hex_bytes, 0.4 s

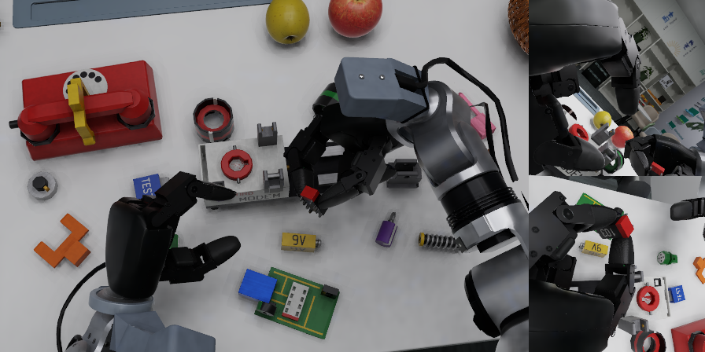R 54 647 206, -42 25 -87, -75 45 49, 14, tips 5 74 125, 4 95 121, -41 42 60. L -36 628 181, 85 34 41, 4 73 -68, 45, tips 3 -57 120, -1 -116 127, -40 -49 61. Camera 776, 0 94 34, 100 0 0

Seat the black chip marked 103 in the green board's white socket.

6ED7CD87A7AB5E2720FFF80080080080080080080080080068C9C17365DD7177D973C800800800800800800800800800
